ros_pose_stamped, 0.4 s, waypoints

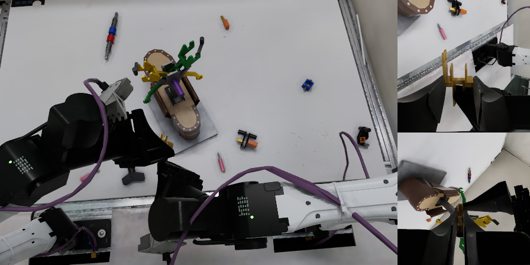R 107 42 223, 46 60 -65, 15 67 72, 7. L 141 42 231, 34 -72 -61, -21 -69 69, 39. Camera -30 -28 804, 33 -1 -94, -7 -100 -1
right_pose: {position: {x: 0.1072, y: 0.0419, z: 0.2233}, orientation: {x: 0.162, y: 0.895, z: 0.370, w: 0.189}}
right_gripper: {position: 0.0069}
left_pose: {position: {x: 0.1410, y: 0.0419, z: 0.2312}, orientation: {x: 0.897, y: -0.029, z: 0.203, w: 0.392}}
left_gripper: {position: 0.0387}

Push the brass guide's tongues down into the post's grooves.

right_pose: {position: {x: 0.1069, y: 0.0427, z: 0.2234}, orientation: {x: 0.164, y: 0.894, z: 0.370, w: 0.190}}
right_gripper: {position: 0.0000}
left_pose: {position: {x: 0.1381, y: 0.0476, z: 0.2390}, orientation: {x: 0.894, y: -0.026, z: 0.209, w: 0.396}}
left_gripper: {position: 0.0715}
